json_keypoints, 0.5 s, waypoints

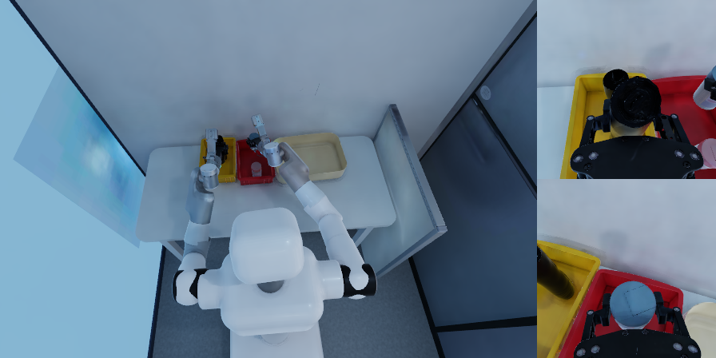R 693 61 185, 78 32 -54, 38 -92 0, 49. L 621 218 231, 90 0 -43, 0 -100 0, 43. Camera -145 1 1220, 51 0 -86, -2 -100 -2
{"right": {"points": [600.2, 22.8, 249.4, 680.2, 93.4, 184.6, 706.6, 29.5, 184.4]}, "left": {"points": [512.5, 218.3, 282.7, 620.9, 186.6, 231.3, 620.9, 249.6, 231.0]}}

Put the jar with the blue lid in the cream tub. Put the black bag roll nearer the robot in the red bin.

{"right": {"points": [586.3, -159.3, 249.6, 669.7, -95.4, 184.6, 690.8, -149.8, 184.5]}, "left": {"points": [585.6, 142.7, 284.1, 690.2, 107.3, 232.7, 695.8, 148.5, 232.6]}}
